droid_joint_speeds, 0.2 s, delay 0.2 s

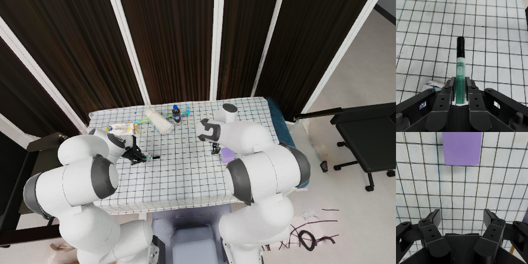R joints -4 -1 10 -143 20 140 34, 462 -165 151, -1 21 -98, -100 -3 0, 67. L joints 12 3 -4 -144 -45 135 84, 448 228 123, 4 -50 -86, -100 -8 0, 15. Camera -135 -48 1167, 57 -4 -82, -10 -99 -2

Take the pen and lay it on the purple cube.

[0.11, 0.01, 0.08, 0.03, 0.44, -0.01, -0.16, 0.32, -0.17, -0.02, -0.17, -0.01, -0.11, 0.10, -0.17, 1.00]
